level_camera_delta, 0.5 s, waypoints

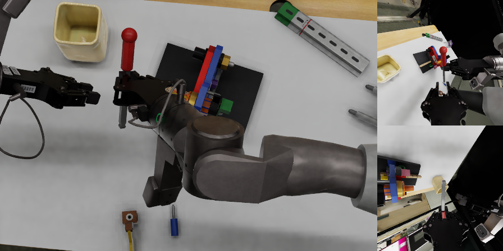R -91 855 252, -45 68 58, -88 -43 -19, 10. L -153 857 228, 81 59 1, 47 -65 -60, 23. Camera 1087, 0 98 20, 100 0 0

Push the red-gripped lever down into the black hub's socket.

R500500500500500500490 L544527494497502496501
